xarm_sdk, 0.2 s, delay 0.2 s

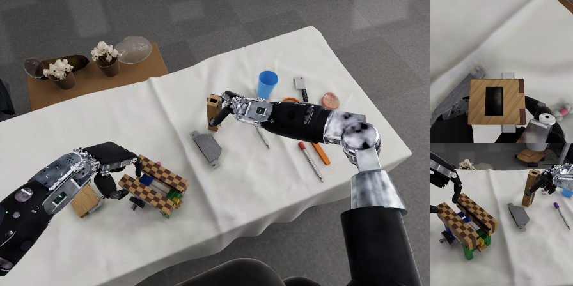R 530 -184 79, 32 38 -87, 76 -65 0, 37, tips 28 10 145, 17 70 142, 2 26 75, -14 30 76, -32 34 79. L 384 85 156, -25 -20 -95, 62 -79 0, 37, tips -16 18 141, -5 78 137, 6 33 70, 22 35 69, 39 39 69. Camera 125 -7 764, 41 -18 -89, -39 -92 1
right.set_servo_cartesian([530.0, -184.3, 79.0, 179.9, -29.8, 49.8])
right.set_gripper_position(317)
right.move_thumb(27.8, 10.5, 145.0)
right.move_index(16.6, 69.9, 142.0)
right.move_middle(1.8, 26.4, 74.6)
right.move_ring(-14.4, 29.7, 76.1)
right.move_little(-31.7, 33.5, 78.7)
left.set_servo_cartesian([384.4, 85.2, 155.6, 179.9, 18.7, 38.0])
left.set_gripper_position(302)
left.move_thumb(-15.5, 17.7, 141.5)
left.move_index(-5.5, 78.3, 137.1)
left.move_middle(5.7, 33.0, 69.5)
left.move_ring(22.1, 34.6, 68.6)
left.move_little(38.7, 38.8, 69.5)

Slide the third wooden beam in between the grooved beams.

right.set_servo_cartesian([524.3, -183.6, 111.7, 179.8, -30.4, 49.8])
right.set_gripper_position(0)
right.move_thumb(27.8, 10.4, 145.1)
left.set_servo_cartesian([384.4, 85.2, 155.4, 179.8, 18.7, 37.9])
left.set_gripper_position(348)
left.move_thumb(-15.5, 18.4, 141.4)
left.move_index(-5.5, 77.9, 137.1)
